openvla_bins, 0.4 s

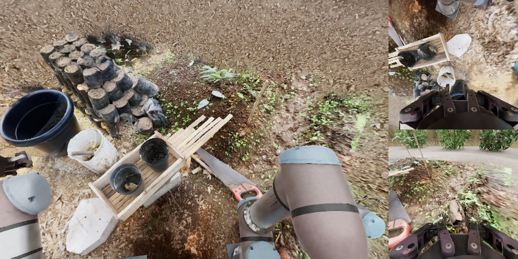R 568 253 969, -2 -19 98, 100 -1 1, 52. L -516 113 617, -15 18 97, -87 45 -21, 40. Camera 1112, 0 -56 -83

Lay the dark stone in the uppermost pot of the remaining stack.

122 111 129 122 123 107 32 128 128 128 128 128 128 116
